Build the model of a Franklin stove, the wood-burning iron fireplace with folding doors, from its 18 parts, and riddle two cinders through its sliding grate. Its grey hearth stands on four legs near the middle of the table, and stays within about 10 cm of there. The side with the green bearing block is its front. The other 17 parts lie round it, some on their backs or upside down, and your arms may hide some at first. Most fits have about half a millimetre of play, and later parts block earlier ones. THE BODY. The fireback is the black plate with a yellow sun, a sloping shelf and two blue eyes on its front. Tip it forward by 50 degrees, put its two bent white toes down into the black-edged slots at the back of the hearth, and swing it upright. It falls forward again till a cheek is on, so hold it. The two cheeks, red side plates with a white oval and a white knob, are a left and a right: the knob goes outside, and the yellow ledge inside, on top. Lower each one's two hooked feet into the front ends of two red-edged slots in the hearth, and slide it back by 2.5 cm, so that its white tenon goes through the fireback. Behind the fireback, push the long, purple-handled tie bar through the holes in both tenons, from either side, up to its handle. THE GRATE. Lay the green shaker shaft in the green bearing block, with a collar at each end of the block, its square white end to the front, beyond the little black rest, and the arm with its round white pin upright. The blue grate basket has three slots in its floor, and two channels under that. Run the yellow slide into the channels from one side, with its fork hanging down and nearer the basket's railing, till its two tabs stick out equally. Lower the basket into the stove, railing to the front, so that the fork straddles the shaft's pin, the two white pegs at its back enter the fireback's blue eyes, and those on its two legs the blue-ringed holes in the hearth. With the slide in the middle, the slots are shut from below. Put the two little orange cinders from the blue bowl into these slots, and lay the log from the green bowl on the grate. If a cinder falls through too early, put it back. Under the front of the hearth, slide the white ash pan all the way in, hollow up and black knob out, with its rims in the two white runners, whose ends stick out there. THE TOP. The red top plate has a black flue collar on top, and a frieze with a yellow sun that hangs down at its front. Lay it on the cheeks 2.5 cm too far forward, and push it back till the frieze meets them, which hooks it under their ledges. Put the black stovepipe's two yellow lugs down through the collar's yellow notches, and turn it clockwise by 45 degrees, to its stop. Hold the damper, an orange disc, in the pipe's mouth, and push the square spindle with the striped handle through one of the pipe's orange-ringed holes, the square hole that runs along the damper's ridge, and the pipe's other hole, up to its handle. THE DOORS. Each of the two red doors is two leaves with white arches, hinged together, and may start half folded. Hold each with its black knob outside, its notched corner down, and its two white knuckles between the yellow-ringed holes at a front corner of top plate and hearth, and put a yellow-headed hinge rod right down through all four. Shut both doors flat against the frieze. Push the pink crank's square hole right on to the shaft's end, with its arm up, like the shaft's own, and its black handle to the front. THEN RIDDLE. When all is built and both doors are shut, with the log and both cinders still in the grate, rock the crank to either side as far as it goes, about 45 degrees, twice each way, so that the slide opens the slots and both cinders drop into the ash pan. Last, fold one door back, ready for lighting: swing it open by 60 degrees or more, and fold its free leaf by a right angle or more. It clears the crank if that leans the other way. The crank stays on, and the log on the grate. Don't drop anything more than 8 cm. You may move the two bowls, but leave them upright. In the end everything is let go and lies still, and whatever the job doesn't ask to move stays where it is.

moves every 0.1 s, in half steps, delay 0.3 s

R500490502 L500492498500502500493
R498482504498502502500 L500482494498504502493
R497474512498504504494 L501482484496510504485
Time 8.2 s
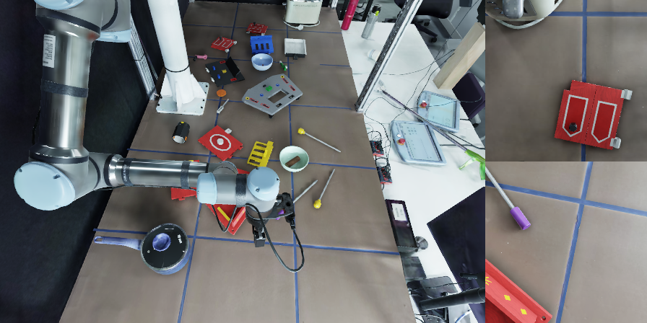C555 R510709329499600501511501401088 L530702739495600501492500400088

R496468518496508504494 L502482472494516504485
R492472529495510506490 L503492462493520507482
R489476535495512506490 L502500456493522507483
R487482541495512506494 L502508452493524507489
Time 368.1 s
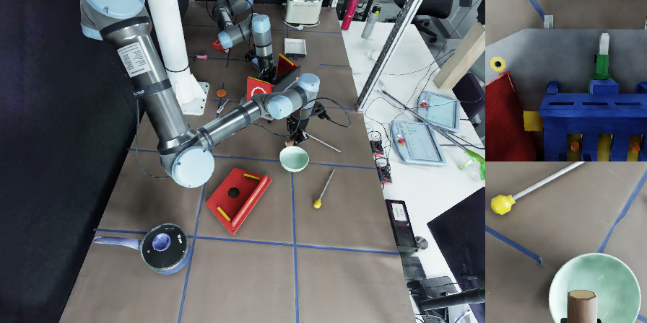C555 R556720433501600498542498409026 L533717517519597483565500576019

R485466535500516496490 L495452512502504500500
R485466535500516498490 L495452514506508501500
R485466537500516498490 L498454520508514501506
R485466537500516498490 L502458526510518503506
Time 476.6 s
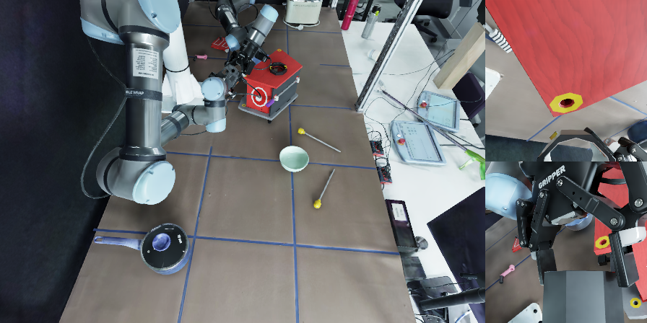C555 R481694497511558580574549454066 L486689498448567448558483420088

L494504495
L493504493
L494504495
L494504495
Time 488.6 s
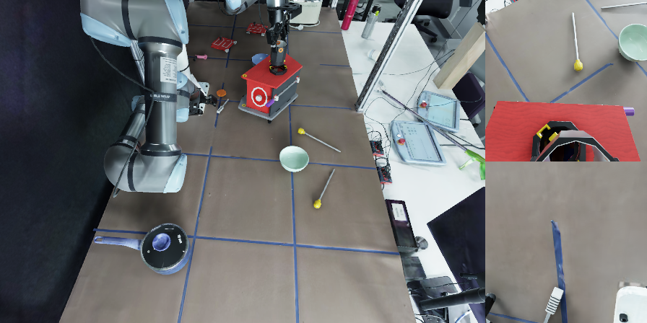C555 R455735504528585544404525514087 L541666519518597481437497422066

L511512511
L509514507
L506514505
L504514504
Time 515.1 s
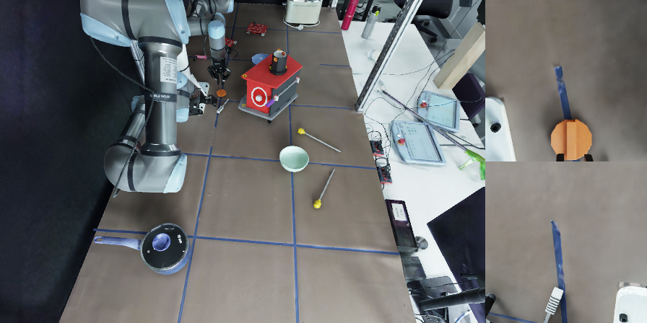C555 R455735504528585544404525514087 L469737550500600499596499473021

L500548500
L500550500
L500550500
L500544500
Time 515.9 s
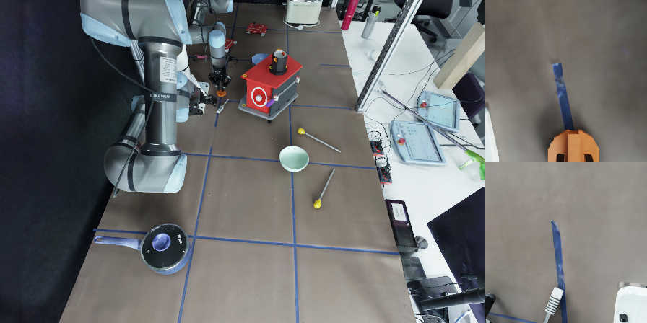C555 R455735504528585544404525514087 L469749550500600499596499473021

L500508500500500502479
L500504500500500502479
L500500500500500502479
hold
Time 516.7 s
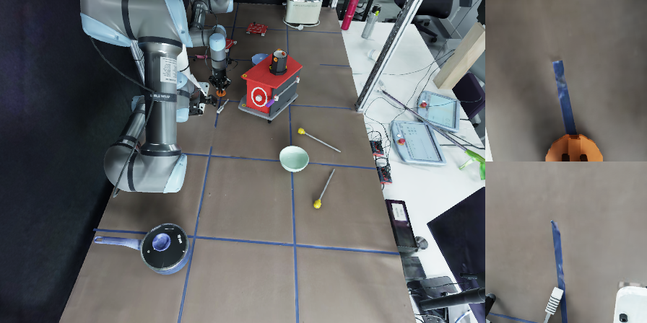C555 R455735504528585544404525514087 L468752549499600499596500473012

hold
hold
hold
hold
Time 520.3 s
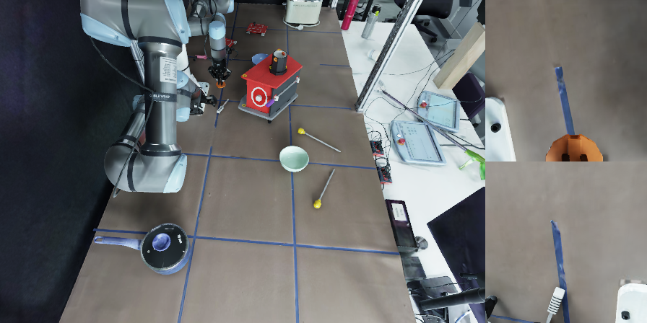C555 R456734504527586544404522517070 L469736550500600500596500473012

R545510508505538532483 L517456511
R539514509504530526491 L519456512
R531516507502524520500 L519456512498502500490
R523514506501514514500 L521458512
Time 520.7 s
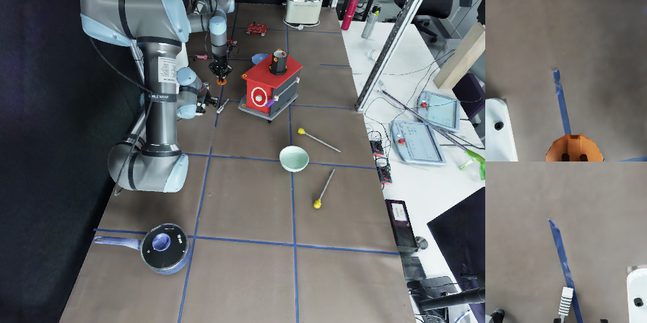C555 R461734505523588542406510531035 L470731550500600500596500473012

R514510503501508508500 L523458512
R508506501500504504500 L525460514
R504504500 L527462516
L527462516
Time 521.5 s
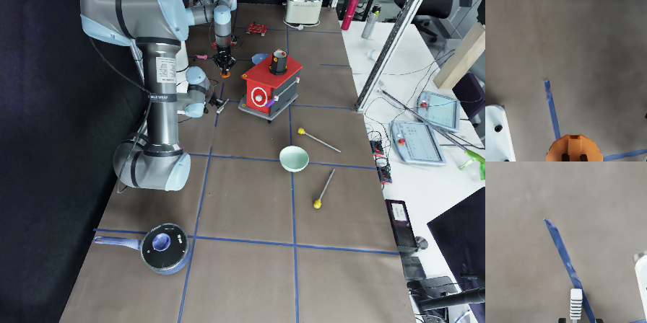C555 R465736506519589541409499542030 L476721553500600499596500473012

L529462512
L529462512
L531462511
L531462511
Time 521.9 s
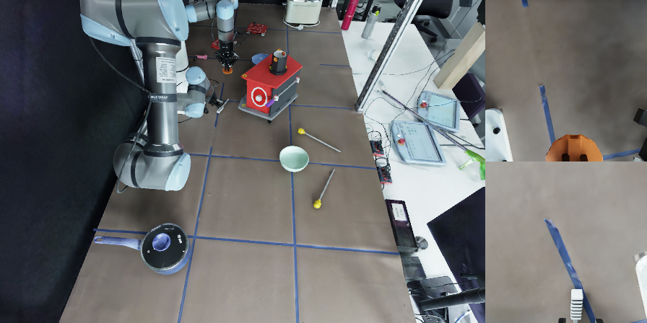C555 R466736506519589541409499542030 L479717555500600499596500472012

L531462509
L531464509500502500490
L529464510
L531464509
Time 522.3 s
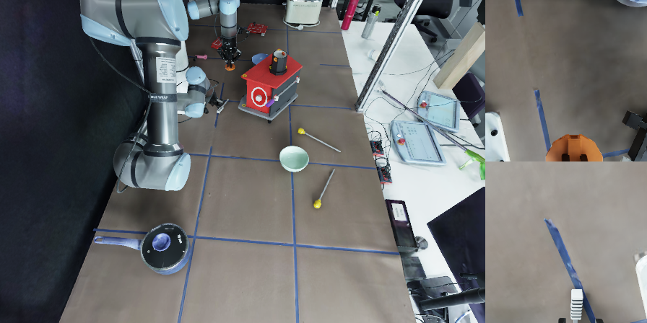C555 R466736506519589541409499542030 L483712556500600499596500472012

L531464507
L533464507498502500490
L533464505
L533464505
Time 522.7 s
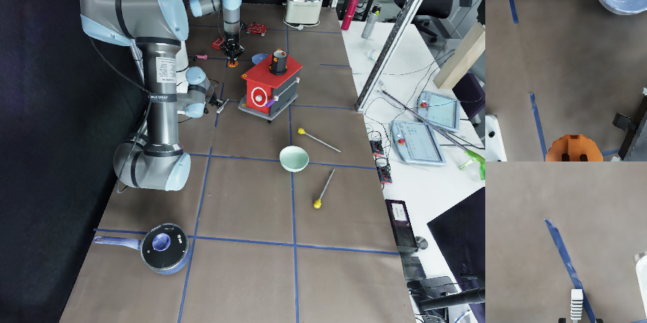C555 R466736506519589541409499542030 L487708557500600499596500471012

L533464505
L533464505500502500490
L533466505
L532466503
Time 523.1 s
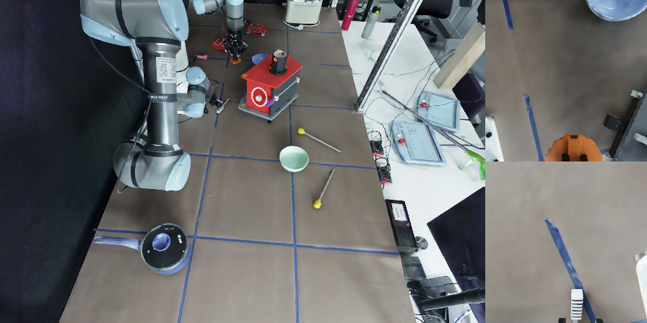C555 R466736506519589541409500542030 L491704558500600499596500471012

L532466501500502500490
L534464499
L534464499498504500490
L536464499
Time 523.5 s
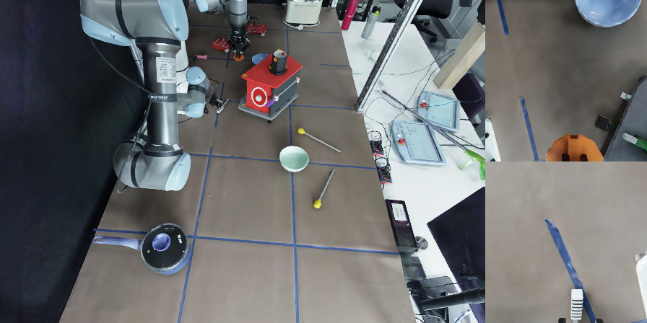C555 R466736506519589541409500542030 L494699558500600499595500470012

L536466499
L536466499
L534468499
L534468497500502500490
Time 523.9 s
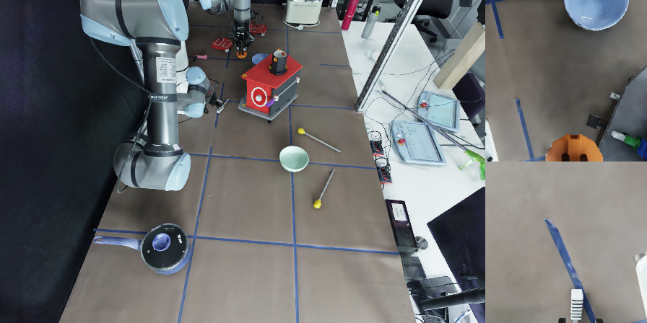C555 R466736506519589541409500542030 L499695558500600498595500469012

L534468495
L534468493498504500490
L536468493
L536468493
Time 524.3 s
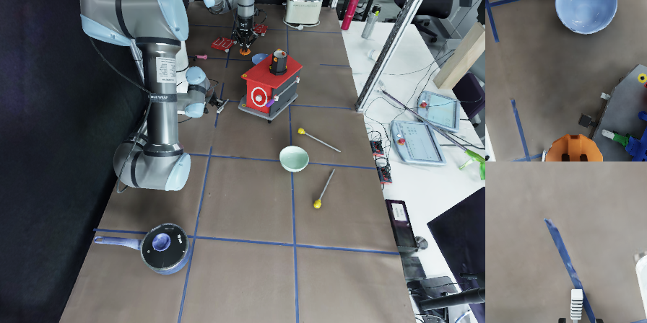C555 R466736506519589541409499542030 L503691558500600497595499468012

L535468491
L535468491498502502490
L533468491
L533470489498504502490
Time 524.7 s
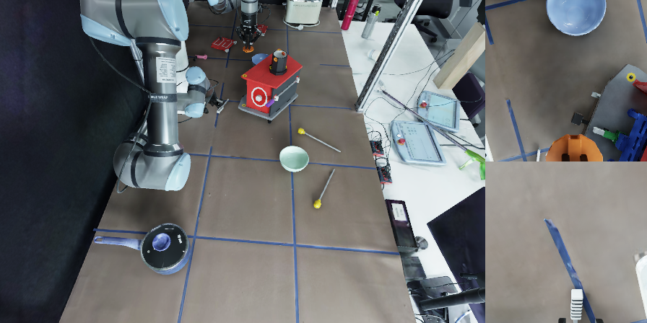C555 R466736506519589541409499542030 L507687557500600497594499467012

L533470487
L535470485
L535470485498504500490
L535470485
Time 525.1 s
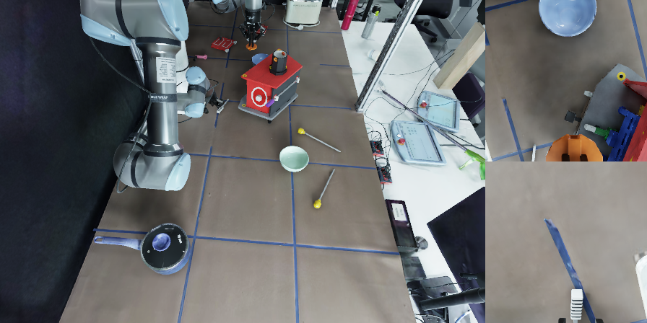C555 R466736506519589541409499542030 L511683556499600496594499466012

L535470483
L535470483498504500490
L533470483
L533470481
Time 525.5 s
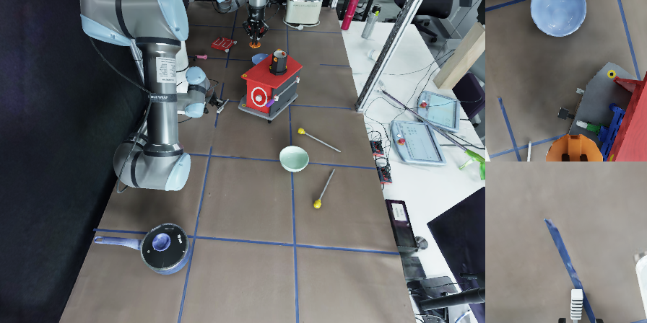C555 R466736506519589541409499542030 L515679554499600495593499464012

L532472479498504502490
L532472477
L532472477498504502490
L532472475
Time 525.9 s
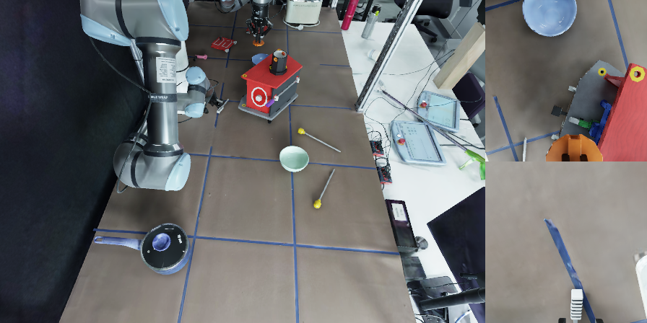C555 R466736506519589541409499542030 L519675552499600494593499463012

L532472475498504502490
L534474475498504502490
L532474475498504502490
L532476473498504502490
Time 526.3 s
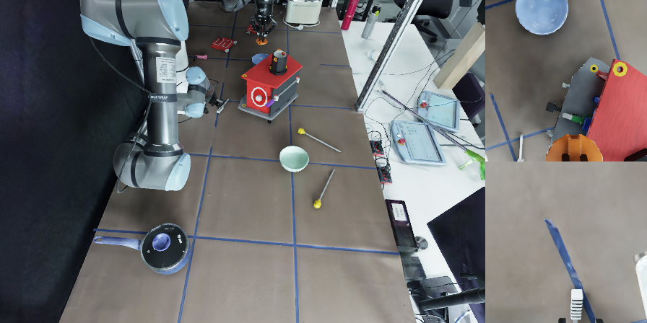C555 R466736506519589541409499542030 L523672549498600493592499461012

L530476471498504502490
L530478469498504502490
L529478467498506502490
L529478467498506504490
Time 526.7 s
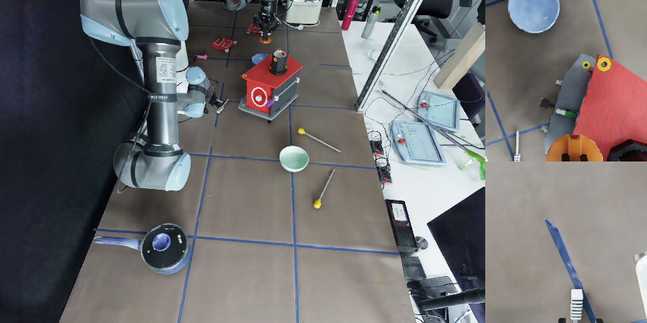C555 R466736506519589541409499542030 L526668546497600493592500460012

L529478465500506504490
L529478465
L527480468
L527482466502502504490
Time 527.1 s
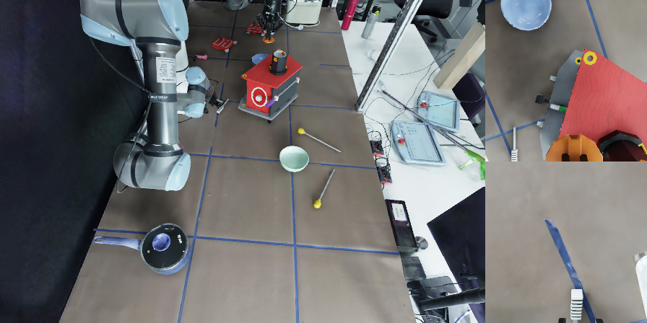C555 R466736506519589541409499542030 L530666542496600492591500458012

L525484464502502506490
L525486462504502506490
L525486460505504508490
L525486460507504507490
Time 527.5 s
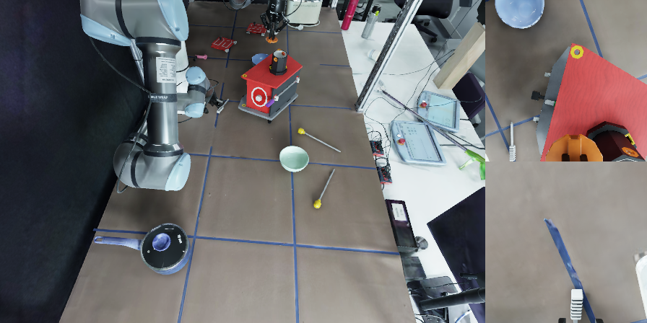C555 R466736506519589541409499542030 L533663538495600492590502456012

L525486462507504507490
L523488462509504507490
L523490460510504505490
L517494468508502503490
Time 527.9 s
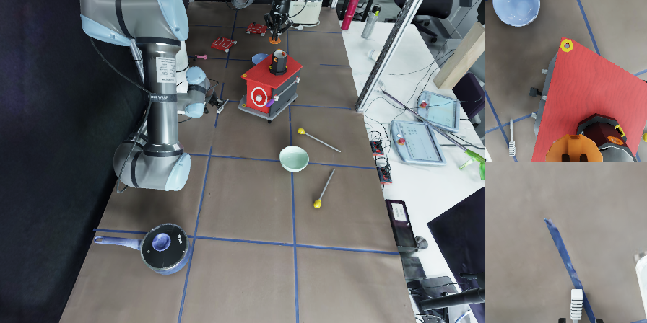C555 R466736506519589541409499542030 L536662534492599494589505455012

L516498471508504501490
L516500471508508499490
L512502473506508500490
L510504471504516496490
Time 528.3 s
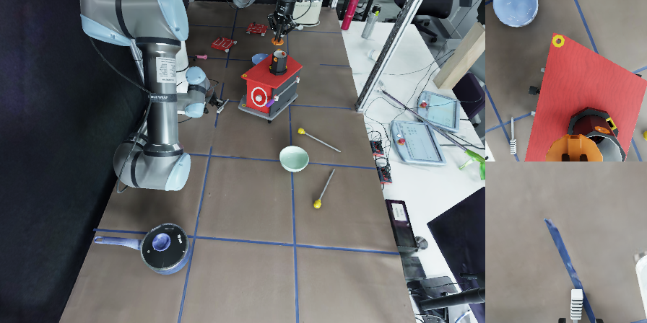C555 R466736506519589541409499542030 L539660529489599498588509454012

L510506473501520492490
L510508473499524490490
L508508477497522490490
L504512482495522492490
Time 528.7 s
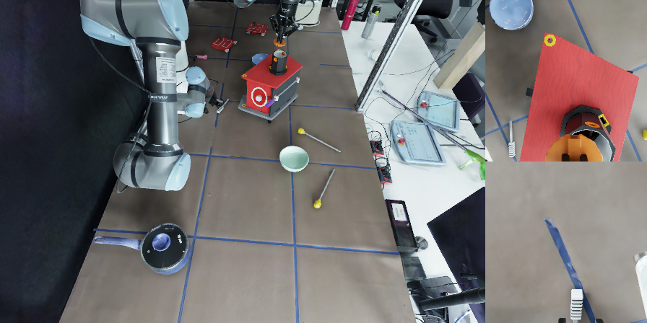C555 R466736506519589541409499542030 L541660526490600501587509451012

L503514484495522492490
L503518488495522492490
L501520492495520492490
L501518494496516494490
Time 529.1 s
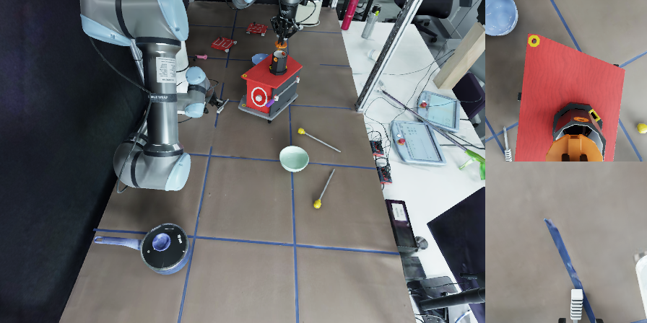C555 R466736506519589541409499542030 L542661523494600501582505443012

L500518496498510496490
L498518498498506498490
L498518500
L498518500
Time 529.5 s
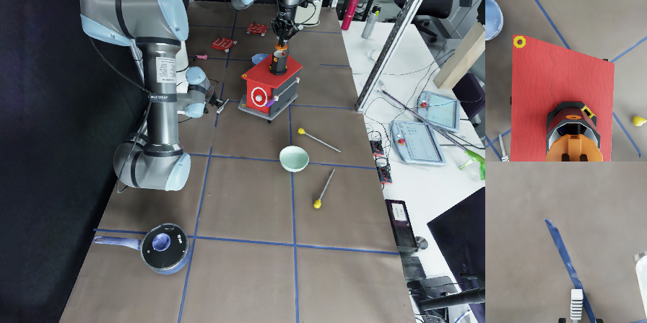C555 R466736506519589541409499542030 L542662522497600499577501436012

L498516500
L498516500
L498516500
L498516500
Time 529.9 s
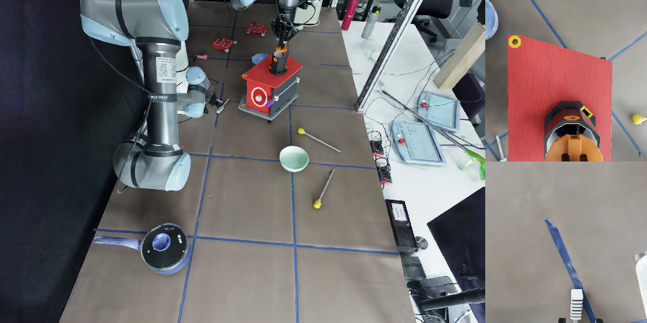C555 R466736506519589541409499542030 L542663522498600498576500435012

L498514500
L498514502
L498516502
L498516502
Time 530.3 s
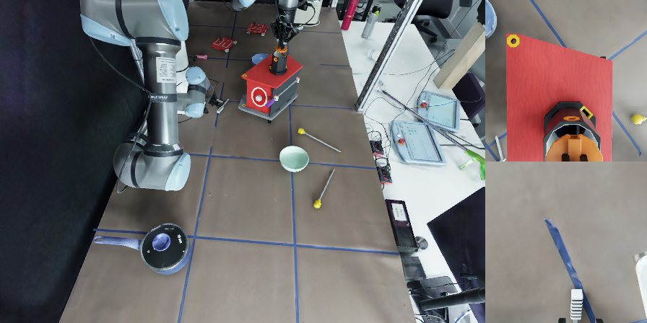C555 R466736506519589541409499542030 L542665522498600498576500435012

L498516502
L498516500
L498516500
L498514500
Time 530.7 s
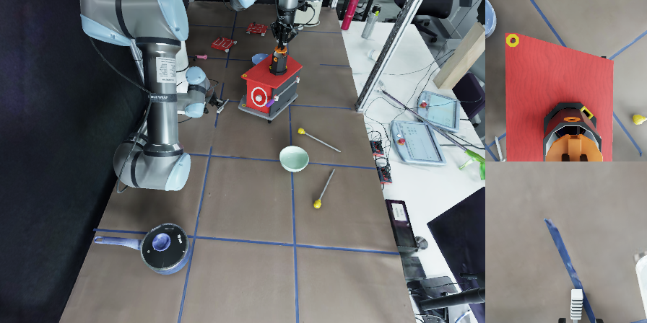C555 R466736506519589541409499542030 L542665522498600498576500435012

L500512502
L500510502
L500510502
L498508502
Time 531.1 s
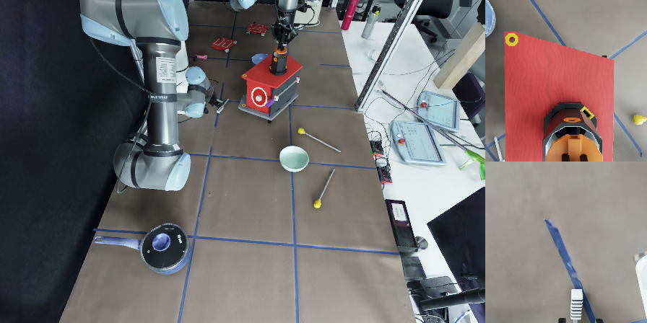C555 R466736506519589541409499542030 L542666522498600498576500435012

L498506500
hold
hold
hold
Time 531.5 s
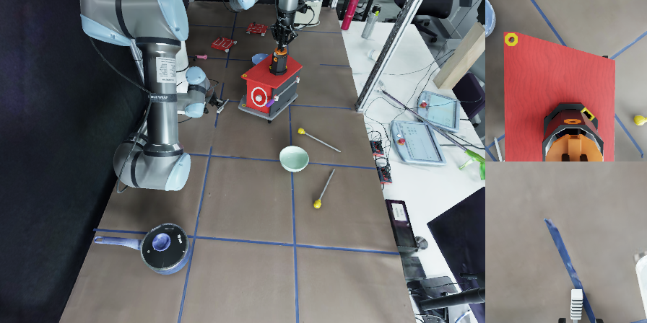C555 R466736506519589541409499542030 L542667522498600498576500435012

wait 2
R502510506 L500504500
R505522510 L500510500
R507532515 L500516498502500498490
R507532515 L500520498
R509536517 L500522500
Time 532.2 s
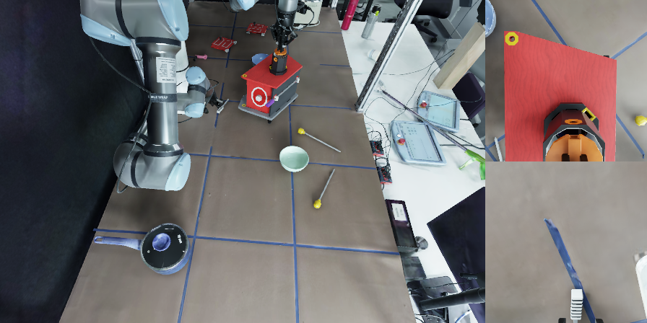C555 R466737507519589541409499542030 L542668522498600498576501435012

R509538517 L500522500
R510540519 L500522500
R510542519 L500524500
R512544521 L500524500
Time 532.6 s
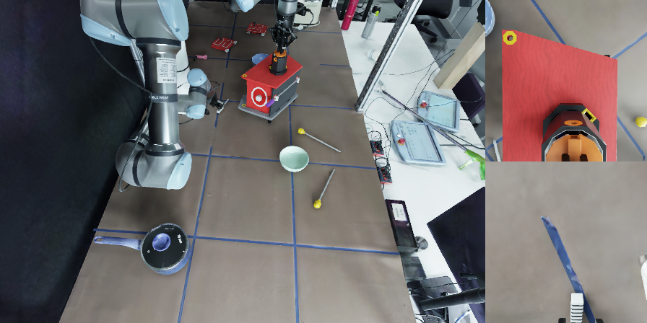C555 R466740508519589541409499542030 L542670522498600499576500435012

R512542521 L500524500
R510540519 L500518500
R510538519 L500512500
R509534515 L500506500
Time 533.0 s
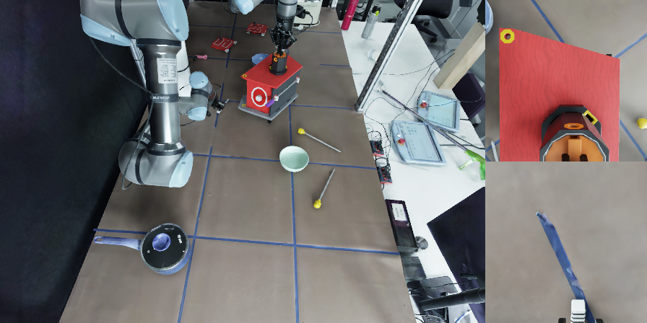C555 R467745511519589541409499542030 L542673522499600499576500435012

R507530513
R507522509
R504514506
R502508504500502500470
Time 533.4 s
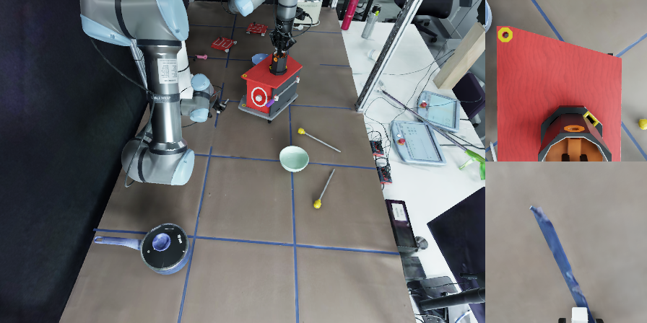C555 R468750513519589541409499542030 L542674522499600499576500435012

R502504502500502500470
R502502502500502500470
hold
R500500500500500500482
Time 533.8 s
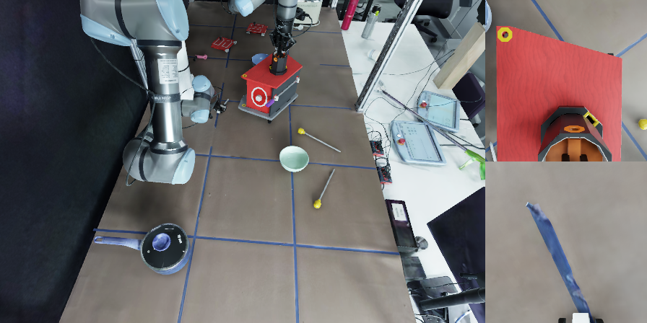C555 R469752514519589541410499543030 L542675522499600499576500435012

R500500500500500500486
R500500500500500500486
R500500500500500500486
hold
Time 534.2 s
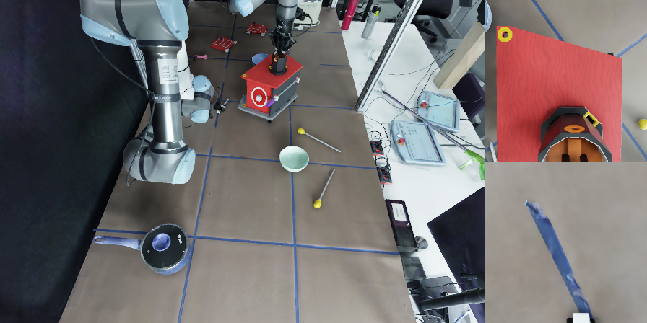C555 R469752514519589541410499543015 L542675522499600499576500435012

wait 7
R500492500
R500484500
R500474500
R500466500
R500464500
R500466500
R500468500
R500470500
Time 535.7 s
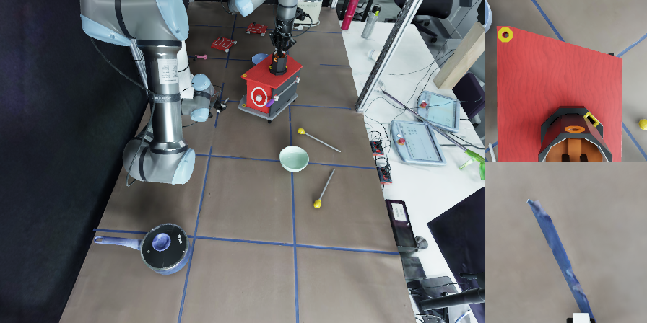C555 R469750514519589541410499543015 L542675522499600499576501435012

R500472498
R502474498
R502476498
R502478500
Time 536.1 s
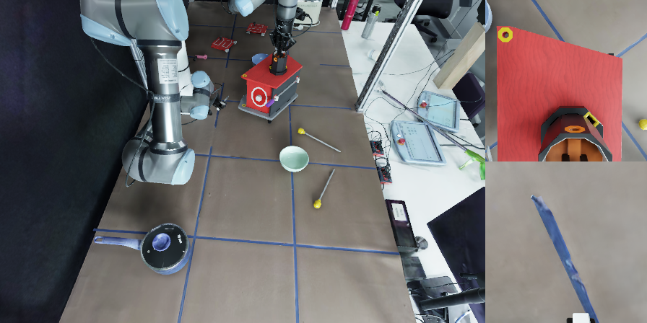C555 R469746514519589541410499543015 L542675522499600499576501435012

R500480500
R500482500
R500484500
R500484500
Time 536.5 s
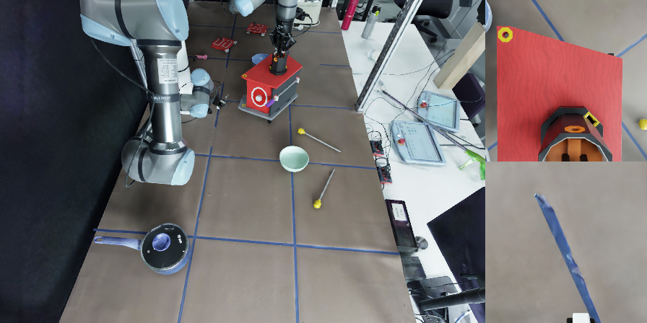C555 R469744514519589541410499543015 L542675522499600499576501435012

R500486500
R502486500
R502488500
R502488500
